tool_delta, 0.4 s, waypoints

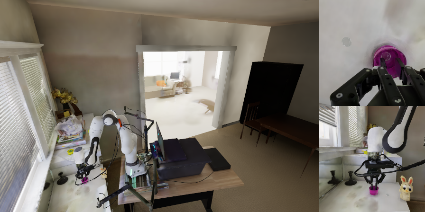R -723 1181 1068, -2 100 -1, -73 -2 -69, 23. Camera 1011, 0 37 93, 100 0 0

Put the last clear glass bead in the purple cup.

R498495455503496486501
